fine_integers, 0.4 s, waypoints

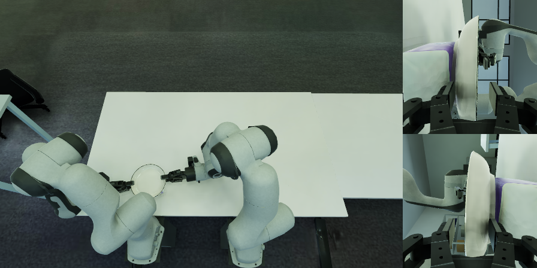R 230 161 98, -22 98 3, -1 3 -100, 40. L 197 327 88, 21 -98 0, 0 0 100, 40. Camera -88 -39 1172, 48 2 -88, 3 -100 0
22989,16150,9816,-15372,-1674,1739,4020,19708,32678,8818,15605,1649,1623,3976

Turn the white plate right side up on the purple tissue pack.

23427,14761,8816,-15619,-1686,1679,4009,19475,33872,8618,15637,1661,1602,3971
